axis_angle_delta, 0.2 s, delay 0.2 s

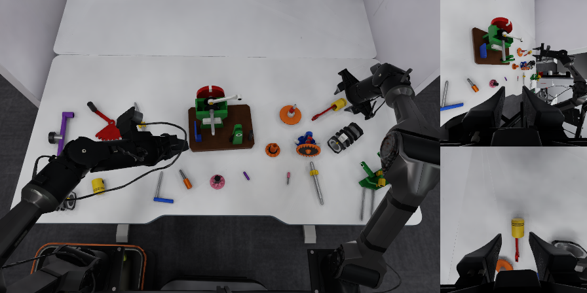R 499 -400 60, 31 9 -95, -80 -51 -31, 54. L 254 93 232, 36 -69 -63, -1 -67 74, 33. Camera -1 3 849, 39 -1 -92, 1 -100 2

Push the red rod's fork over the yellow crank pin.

right position: 0.3 -1.0 -0.9; rotation: 0.79 0.51 0.34 1.7; gripper: 5.6
left position: 0.0 0.0 0.0; gripper: 3.2
